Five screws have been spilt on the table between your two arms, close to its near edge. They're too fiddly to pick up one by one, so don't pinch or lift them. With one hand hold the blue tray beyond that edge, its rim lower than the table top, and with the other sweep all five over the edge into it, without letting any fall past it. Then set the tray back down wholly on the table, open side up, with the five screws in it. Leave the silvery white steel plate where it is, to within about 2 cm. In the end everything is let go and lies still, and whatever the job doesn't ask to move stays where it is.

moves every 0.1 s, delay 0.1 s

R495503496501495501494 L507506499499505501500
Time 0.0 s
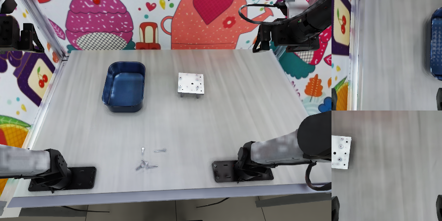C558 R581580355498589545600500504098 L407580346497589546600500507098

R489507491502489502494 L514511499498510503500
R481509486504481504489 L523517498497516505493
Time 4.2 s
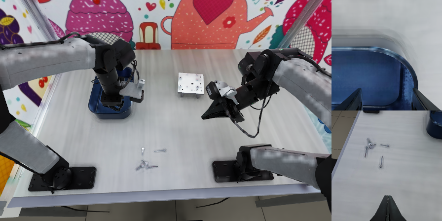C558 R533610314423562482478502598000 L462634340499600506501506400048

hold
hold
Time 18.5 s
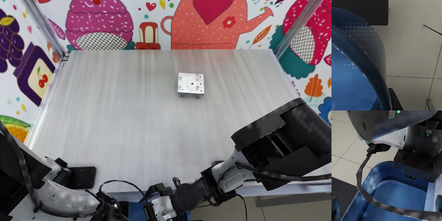C558 R492646252419548467461498592097 L467679253508600501400508494003

R513464538496503505500
R516474533497499503500
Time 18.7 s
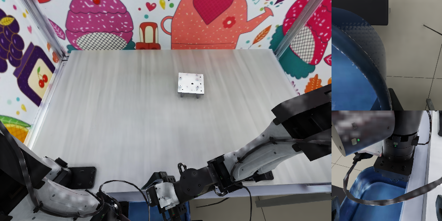C558 R494641260417548471467500594097 L467679253508600501400508494003

R512478519498496505500
R512477518498495506500
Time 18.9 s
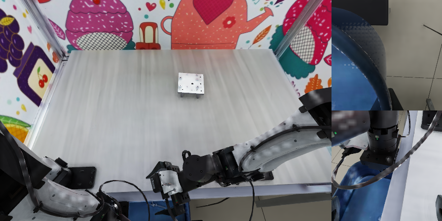C558 R496640265417549473469501595097 L467679253508600501400508494003

R515481522499495503500
R517478529499497504500
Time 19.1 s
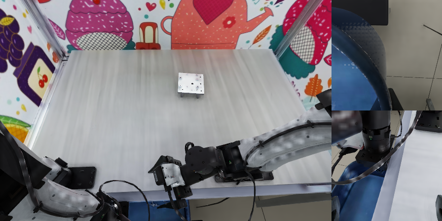C558 R499639272418552475471502596097 L467679253508600501400508494003

R511476516499494507500
R510474515500493508500
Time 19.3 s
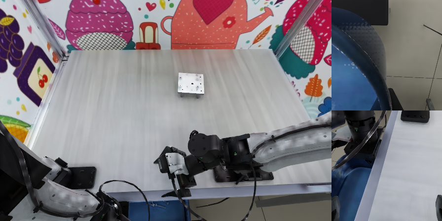C558 R501638276418553476473503596097 L467679253508600501400508494003

R512475520500494506500
R511468528501495508500
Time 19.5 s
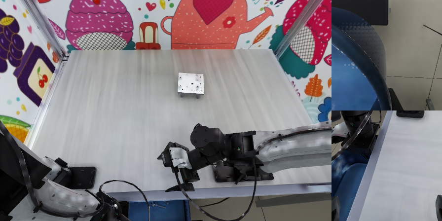C558 R504639280420555476475505597097 L467679253508600501400508494003

R502463517502493511500
R509455519503491511500
